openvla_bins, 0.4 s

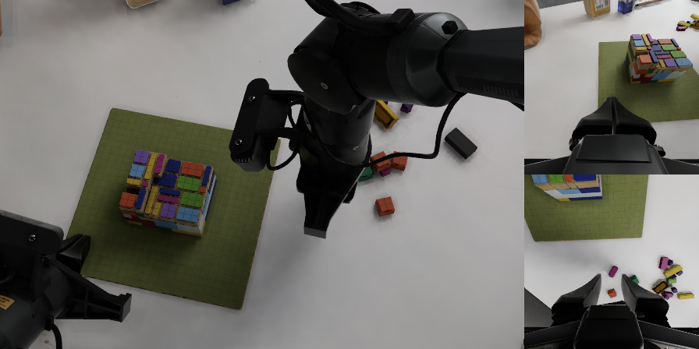R 70 7 700, 7 42 91, 26 -88 39, 34. L -184 74 709, 23 -38 90, 96 26 -14, 0. Camera 688, -2 -40 -92

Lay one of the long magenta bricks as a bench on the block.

127 128 127 127 106 78 90 128 128 128 128 128 128 0
